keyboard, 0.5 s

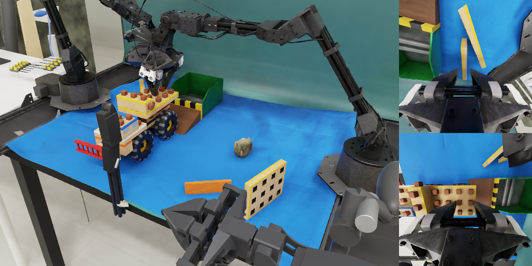R -118 397 928, -22 97 13, 48 -1 88, 45. L -160 448 1175, 6 96 26, -97 0 25, 33. Camera 546, 0 51 86, 100 0 0

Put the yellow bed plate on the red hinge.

R> d1 f4 w1 x45 L> x1
